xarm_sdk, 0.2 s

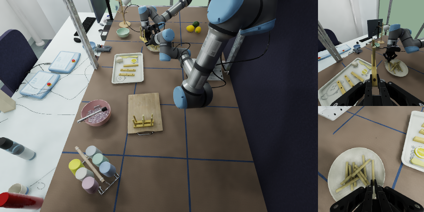R 521 -314 38, -17 28 -95, 86 50 0, 8. L 494 -23 246, 50 -62 -60, -78 -63 0, 18. Camera 357 1109 1015, 3 -57 -82, -100 -4 -1
right.set_servo_cartesian([521.4, -313.6, 38.5, -179.7, -18.9, 120.2])
right.set_gripper_position(81)
left.set_servo_cartesian([493.9, -23.4, 245.7, -179.6, -52.9, -51.4])
left.set_gripper_position(173)

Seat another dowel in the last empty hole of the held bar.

right.set_servo_cartesian([521.2, -313.2, 38.3, -179.8, -18.9, 120.3])
right.set_gripper_position(226)
left.set_servo_cartesian([494.0, -23.3, 245.6, -179.6, -52.9, -51.4])
left.set_gripper_position(0)
